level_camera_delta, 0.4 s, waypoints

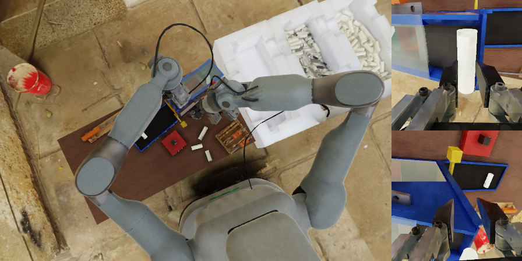R -19 1080 173, -48 88 -6, -50 -33 -80, 28. L -89 1044 238, -2 100 0, -76 -1 -65, 19. Camera 1493, 0 100 9, 100 0 0

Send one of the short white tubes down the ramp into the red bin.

R520534453508478498501 L513529514498500501481
